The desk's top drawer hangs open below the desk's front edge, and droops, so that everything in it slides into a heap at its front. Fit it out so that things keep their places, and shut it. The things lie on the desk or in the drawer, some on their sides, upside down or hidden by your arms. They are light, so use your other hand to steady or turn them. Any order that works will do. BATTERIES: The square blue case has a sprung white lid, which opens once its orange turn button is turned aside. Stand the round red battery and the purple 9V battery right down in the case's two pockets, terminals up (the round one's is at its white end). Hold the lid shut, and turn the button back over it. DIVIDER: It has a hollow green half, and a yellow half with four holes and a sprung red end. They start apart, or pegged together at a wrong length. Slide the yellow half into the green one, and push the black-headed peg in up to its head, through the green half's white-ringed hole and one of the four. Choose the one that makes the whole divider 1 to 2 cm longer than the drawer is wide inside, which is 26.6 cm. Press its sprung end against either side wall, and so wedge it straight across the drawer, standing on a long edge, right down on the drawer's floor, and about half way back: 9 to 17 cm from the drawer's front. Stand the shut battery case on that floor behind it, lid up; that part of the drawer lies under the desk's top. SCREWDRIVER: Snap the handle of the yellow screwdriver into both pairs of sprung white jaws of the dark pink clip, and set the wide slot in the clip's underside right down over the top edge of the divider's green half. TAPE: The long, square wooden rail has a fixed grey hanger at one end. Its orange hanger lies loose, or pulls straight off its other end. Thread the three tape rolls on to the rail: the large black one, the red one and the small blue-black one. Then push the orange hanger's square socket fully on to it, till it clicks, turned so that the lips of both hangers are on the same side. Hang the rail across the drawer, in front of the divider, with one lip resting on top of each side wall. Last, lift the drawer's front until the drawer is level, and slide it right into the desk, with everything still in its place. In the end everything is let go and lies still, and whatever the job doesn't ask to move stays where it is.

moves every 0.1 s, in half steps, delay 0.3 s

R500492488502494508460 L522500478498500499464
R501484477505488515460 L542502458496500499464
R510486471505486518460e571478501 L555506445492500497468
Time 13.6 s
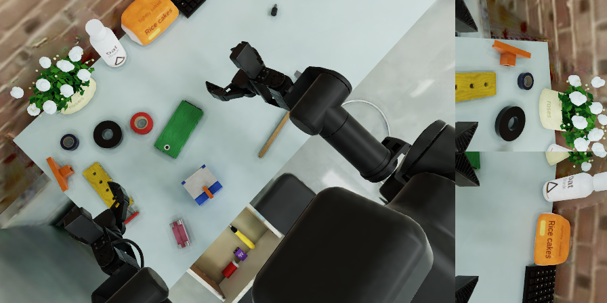C580 R487730350435559548558497581108e592690265 L408730263449558564578499563108e499691164

R509494479502490511460e558480517 L537506462495500497484e507482445
R512496482503490509464 L535502461496500499500e504478440
R501484472505486515474 L542502451493500500500
R508488467502484516486e548476503 L557504446495500497500
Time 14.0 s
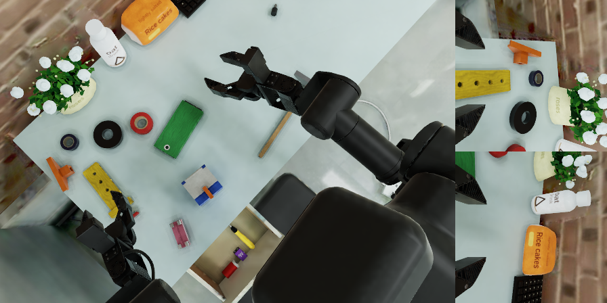C580 R487726346426550545552501585067e600688264 L416730257450560563578499563074e504689157

R508494481501490510495e539480514 L537504462
R509492479501490510500 L537504462494500498500e513472451
R502480468502486516500 L544502455494500498500e514464442
R506480466501484517500 L552504446494500498500
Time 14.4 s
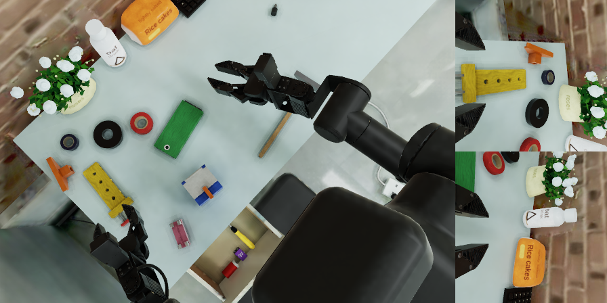C580 R487722341417541538544504590037e608684264 L424730248450562561578501563072e508684147

R508488481500490512500 L538506460
R507484483498490511500e521486509 L537504462494500498500
R503470471496486514500e524484511 L545500453e521454449
R504468464495484516500 L553502444494500498500e526440443
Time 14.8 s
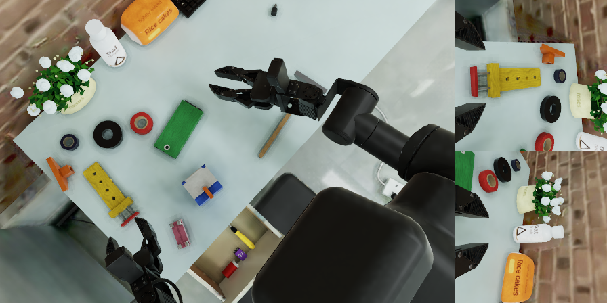C580 R487718335410531530534508594036e614681264 L432731240451564559578502563072e513678137

R504480479496490509500 L539506459493500496500
R503476481493492507500 L539504463
R501462469486488510500 L544502455496500499500
R501454462483484511500 L557508442492500497500
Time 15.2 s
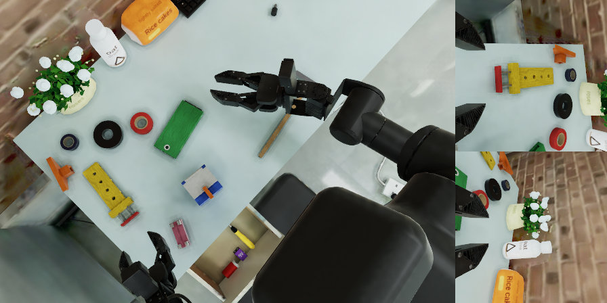C580 R487712329405522521524514596036e617679265 L441731231452567556578503563072e518669128

R501472477491490506500 L538504460495500497500e509452468
R499478476490492501500 L538504460495500497500e506450468
R494476462481488500500 L544500455494500498500
R493468457480486501500 L556506444492500497500
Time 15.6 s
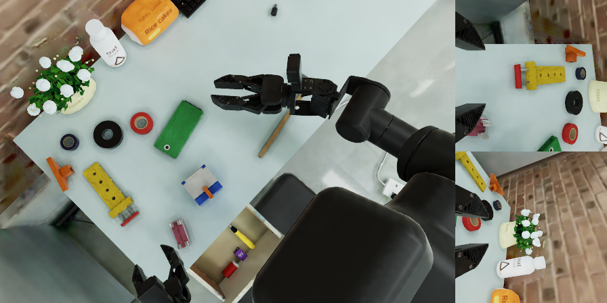C580 R487705323402517511515524596036e619677265 L449731223452569555578504563072e524659122

R494480472490492501500 L540506461
R494488472489494495500 L543514464495500497500
R493494464483492489500 L549518458493498496500
R491486458482490488500 L560526449492498495500
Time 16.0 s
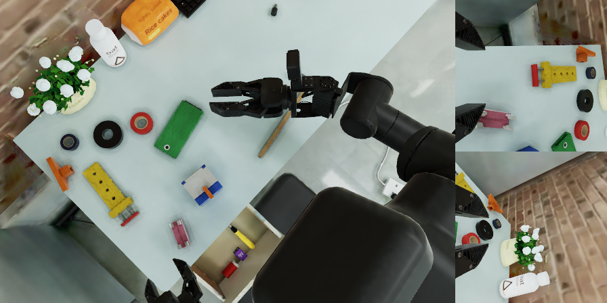C580 R486701316402518501507535593036e621676267 L457731215453571552578506563072e527647117

R492488476490494493500 L539516466495500497500e499462487
R495488478492498490500 L540530471494500494500e494478491
R499492468488498482500 L545540472494500494500
R498484463488496482500 L555550467494498494500
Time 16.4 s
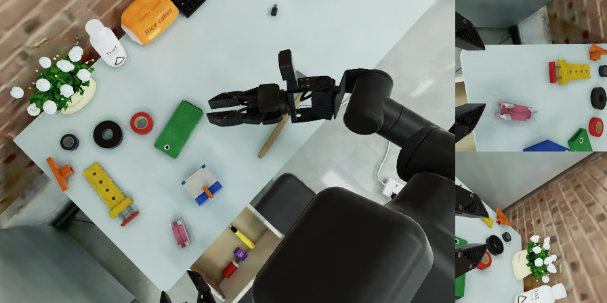C580 R485700309403524494505546589036e621676270 L466734207454573550577506563072e530638114

R498488482494496491500 L536534478
R499492483496498488500 L532542485496500495500
R503502473493500478500 L530554491496500495500
R500494471493498478500 L536566493496498492500
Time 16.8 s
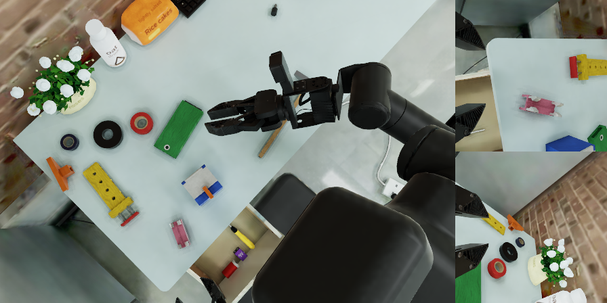C580 R484699302406534489509553585036e619677273 L474741202456576547577506563072e530636114

R498492484496500488500 L522544495
R498498489498502489500 L517544499498498496500
R503514478496502481500 L522558503498498496500e491538511
R500514474497500479500 L528568501497498493500e488546514
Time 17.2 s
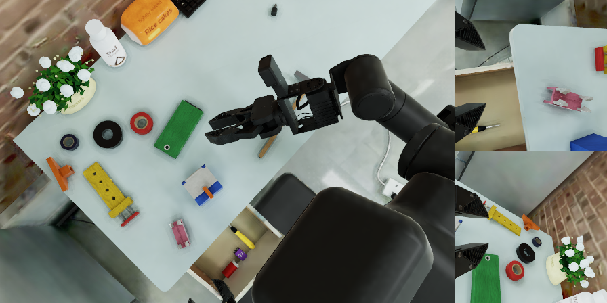C580 R485700297412546486516555582036e614679276 L480751200459579545577504563072e531640116

R498508482499500487500 L518544502
R498512482499500487500 L517544504499500497500
R502524475497502479500e485498531 L524558504498500496500
R501528472498502477500e484496539 L529570503497500493500
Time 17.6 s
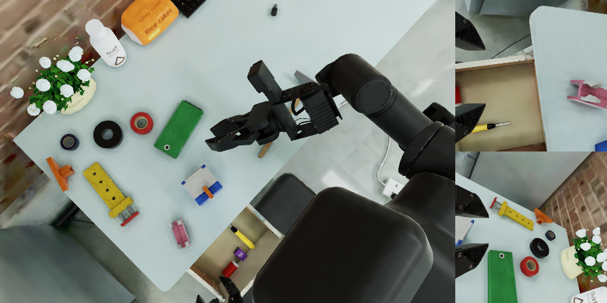C580 R486702293419557487525554580036e608682278 L485762199461582543577503564072e530647118

R500520481500500486500 L517544504
R499518480500502486500 L517546504498498496500e483532511
R501522477500504478500 L524558504496498495500e480540516
R499524468499504476500 L528568504497500493500
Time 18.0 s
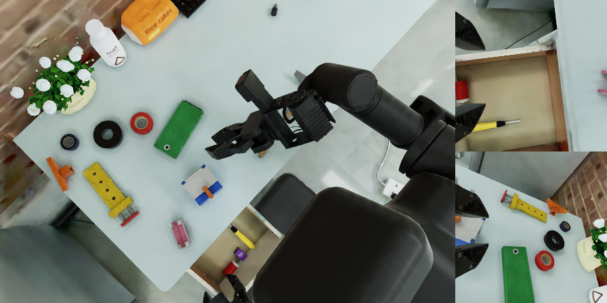C580 R487707289427567488534551579036e605683282 L489773199464583542577501564072e530653122

R496514481500502486500 L517546504
R495512478500502486500 L517546504498498496500
R495518478500506478500 L522558503497498493500
R493518467498504477500 L528570504497498493500e480544530
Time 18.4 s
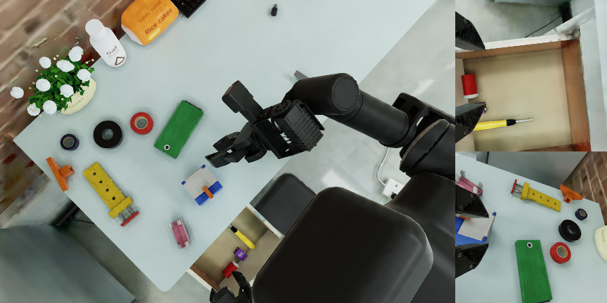C580 R487711285437577490543545578036e600684286 L494784199466585539576500565072e528660125

R494510477499502487500e481492536 L514546504e475532517
R491510477499502487500e481488540 L511548505494500494500
R499516480504504479500 L512562503489498491500
R494516470501506477500 L516570505486496488500
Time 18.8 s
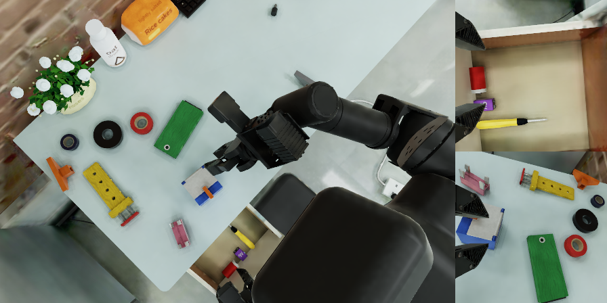C580 R487715280448585492552539576036e593685288 L498795199469587537575498567072e527667131

R490508475499504487500e472476561 L509546508493496493500
R496514481503504481500e453442608 L502546508487494491500e469536532
R496518473503506473500 L501558503478492486500e458544542
R497514483507502478500 L491548513483496489500
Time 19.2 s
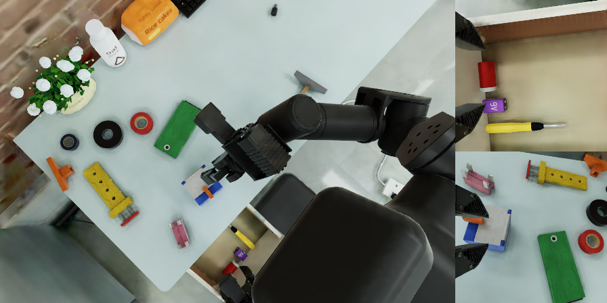C580 R486718276460591494560532573036e586683296 L501807199474592530573499568072e524674137

R493512481507504478500e406426577 L487538513483494489500
R494514480505506477500e396424563 L489534505480494487500
R492512487506502480500 L481528511482494491500
R491506492504502486500 L485518509489494495500e464520526
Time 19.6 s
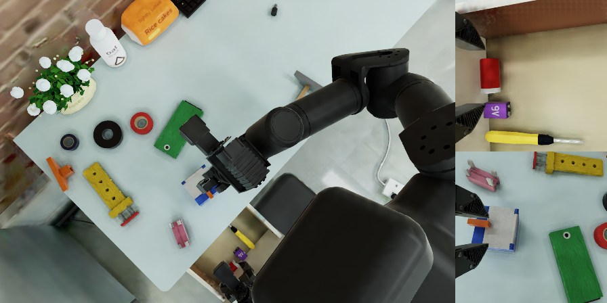C580 R486721270475597496569521570036e574672313 L502817199481597517570501571072e519681145

R492506490503504488500e445464511 L491508506e465510506
R495506489503504488500e446464510 L493502500
R492504490504502491500
R493504488502502489500
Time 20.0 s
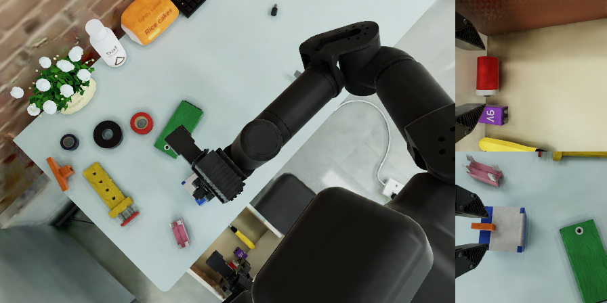C580 R485723267488599498573510567036e559662320 L500821200487599506567504574072e515686152

R496506488500504488500e456476497
R495506489502504489500 Le479502496
R494502494503502495500 Le476502493
R498502496e482482502
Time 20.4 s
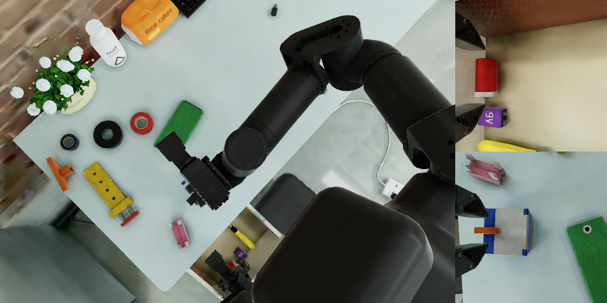C580 R485725264497600499575503566036e550657321 L500821200487599506567505574072e512686152

Re488482507
hold
hold
hold
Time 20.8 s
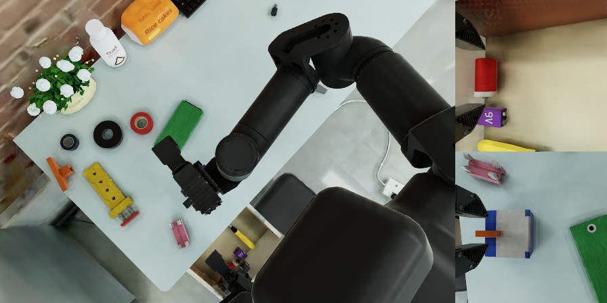C580 R484725263500600500577500564036e544654320 L500821201487599506567505574072e510686151

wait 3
R500512500
R500522500498502499500
R502526501
R503516499e481472507
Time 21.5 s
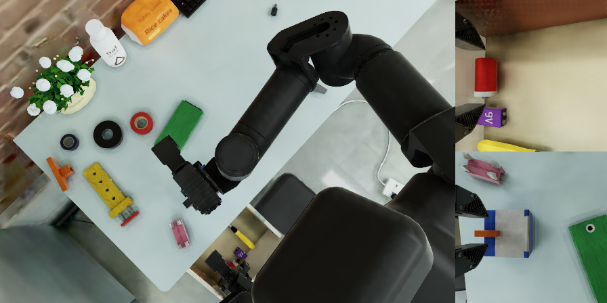C580 R484726263500600500576500564036e544653321 L500821201487599506567505574072e509686151

R503514499e475462510
R496510509
R499514504
R502516501503502499500
